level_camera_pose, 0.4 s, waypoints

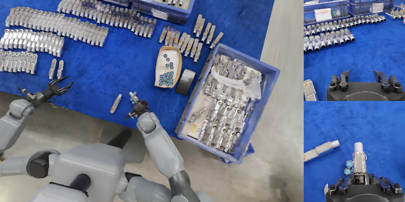R -91 961 32, -26 90 34, 78 -1 62, 29. L -524 941 170, 53 54 65, 77 2 -64, 56. Camera 1053, 0 100 4, 100 0 0
R477740258474590534578499562029 L369735292553554565577502436056

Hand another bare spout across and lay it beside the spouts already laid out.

R460735270461589522543497590000 L393728288576556534539502408056
